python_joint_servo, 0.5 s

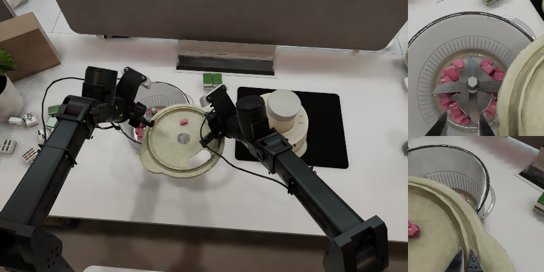R joints 31 114 93 -11 -17 -8, 474 34 194, 54 66 -52, 76 -65 -4, 6. L joints -7 103 96 -47 11 16, 468 217 212, 54 -27 -80, -44 -90 1, 23. Camera 62 18 901, 44 3 -90, 8 -100 1
right.servo_j([0.534, 1.996, 1.631, -0.196, -0.294, -0.143])
right.gripper.move(0.006)
left.servo_j([-0.119, 1.791, 1.682, -0.813, 0.191, 0.283])
left.gripper.move(0.023)

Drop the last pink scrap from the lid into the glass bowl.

right.gripper.move(0.000)
left.servo_j([-0.146, 1.730, 1.551, -0.631, 0.455, 0.479])
left.gripper.move(0.024)
